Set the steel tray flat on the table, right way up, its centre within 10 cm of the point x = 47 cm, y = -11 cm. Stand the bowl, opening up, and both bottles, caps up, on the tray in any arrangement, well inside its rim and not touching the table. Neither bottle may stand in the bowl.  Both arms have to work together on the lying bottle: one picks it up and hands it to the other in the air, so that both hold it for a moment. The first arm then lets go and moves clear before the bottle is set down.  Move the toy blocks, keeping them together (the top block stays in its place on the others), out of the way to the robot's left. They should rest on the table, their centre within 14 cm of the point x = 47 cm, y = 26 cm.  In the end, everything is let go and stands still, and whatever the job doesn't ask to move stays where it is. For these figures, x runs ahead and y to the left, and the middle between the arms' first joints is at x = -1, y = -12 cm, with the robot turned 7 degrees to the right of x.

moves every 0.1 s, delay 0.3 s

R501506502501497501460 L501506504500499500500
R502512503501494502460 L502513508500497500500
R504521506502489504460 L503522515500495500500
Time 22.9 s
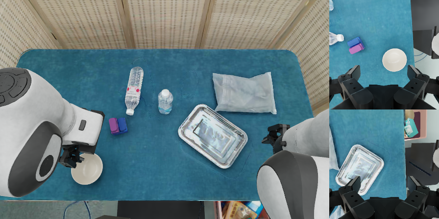C569 R572642266500600500489500401085e559557148 L449644277497600498485498401085e435557161

R505530507502486505469 L504530520500493500500
R506543509503481507478 L506543527500490499500
R506552511503477508487 L507554532500488499500
R506562513504472510500 L509565539500485499500
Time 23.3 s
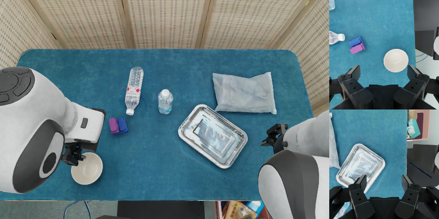C569 R574645267498600502497502400055e560556150 L449647280497600499488499401085e436556166

R506569515505468512500 L509572543499484499500
R507573517505466513500 L510577546499483499500
R509575518505465513500 L511578549499482498500
R510576519505465512500 L511572549499483498500
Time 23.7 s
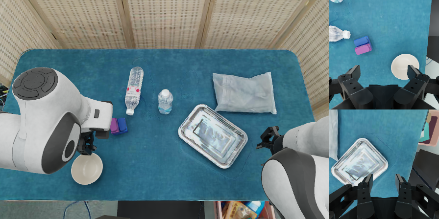C569 R577659271489599505523508403042e566553159 L451663290498600501500501400085e438551182

R512576520505465510500 L511567547499484498500
R513570521504467508500 L509556540499487499500
R515565522504469506500 L507547533499490499500
R514555521503475504500 L504537523499493499500
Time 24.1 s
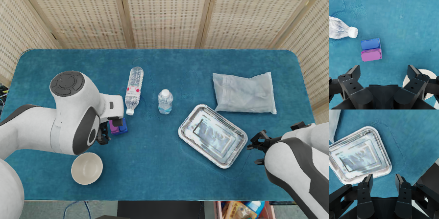C569 R579679275472596506553520417042e571551179 L454683302499600501516501401085e441550207

R512548519503480503500 L502530516500496500500
R506539513501486501500 L501520510
R500533509500491501500 L500512506
R497522506499495501500 L500506504
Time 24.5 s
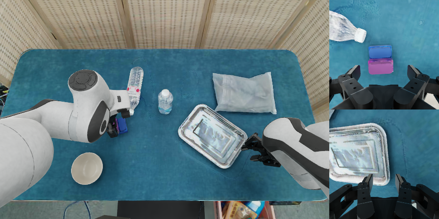C569 R582695279465594503571528435042e570552201 L455695309500600499523499403085e443554223

R496513504499497501500 L500502504
R497507503 L499502503
R497504503 L499502503
R496503502 L499503502
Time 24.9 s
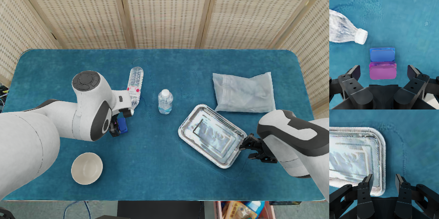C569 R583702281465594500575528440042e567555212 L456698310500600499524499403085e443555227

R496503502 L500503501
R497503501 L500502500
R498503501
R499502500
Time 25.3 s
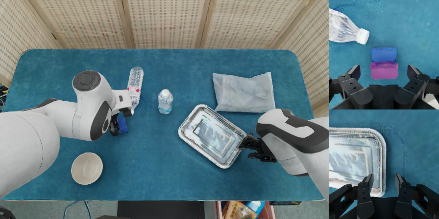C569 R582702281464593500575529440042e567556214 L455698310500600500525500403085e443555227

hold
hold
hold
hold
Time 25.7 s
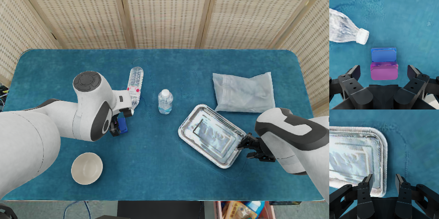C569 R582703282464593499575529441042e567556215 L456698310500600500525500403085e443556228

R496508499 L500511500500498500500
R492516499501502500500 L500522499
R491521498 L500532499
R493523497 L500538498
R497521497 L499536499
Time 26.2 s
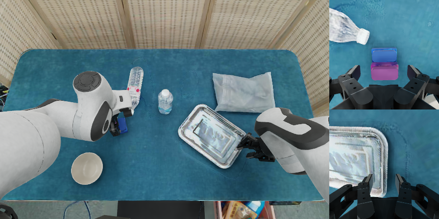C569 R580704282463593500574530440042e566557216 L456700311500600501526501403085e443556230

R500518498 L498530500
R503511500 L498523501
R505506501 L497517503
R506503502 L496510503
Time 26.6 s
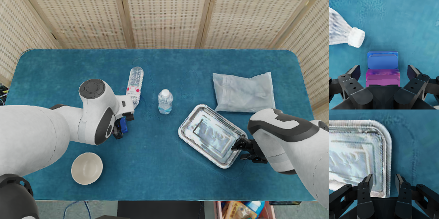C569 R577710281462593500574530440042e564558220 L456710310500600500526500403085e443560236

R506501502 L496505503
R506501501 L496502502
R504501500 L496501502
R503501499500500499460 L496500501500499501460
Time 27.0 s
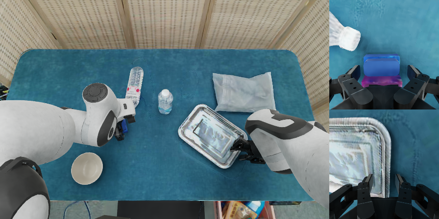C569 R577711281463593500574530440042e564559222 L456714310501600500526500403085e443562240

R502501499500500500460 L497501501500499501460
R501501499500500500461 L499501500500499500460
R500500499500500500470 L501501500500500500460
R500500499500500500479 L503500500500500500460
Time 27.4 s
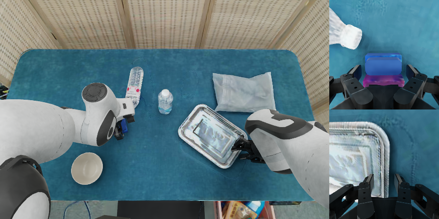C569 R578712282464593501574529440030e564559222 L455714310500600500527500404071e443562240

R500500499499500500486 L503500499500500500460
R500500499499500500486 L502500499500500500460
R500500499499500500486 L501500499500500500460
hold
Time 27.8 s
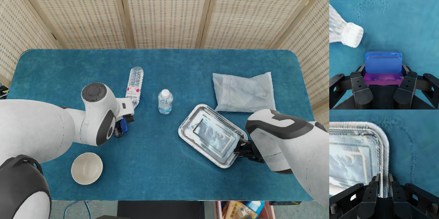C569 R578712282464593501574529440014e564559222 L455714311500600500527500404058e443562241

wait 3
R500494499 L499495499
R500487499 L499490499
R499487499 L499483499
R499488498 L499478499
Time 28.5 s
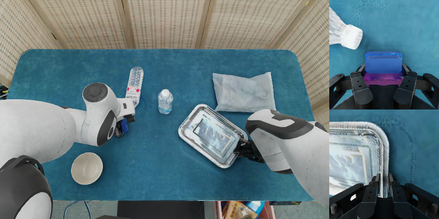C569 R578712282464593501575529440014e564559222 L456714310500600500527500404058e444562240

R498490498 L499478499
R498491497 L499476497
R498492497 L499477495
R498492497 L499478493
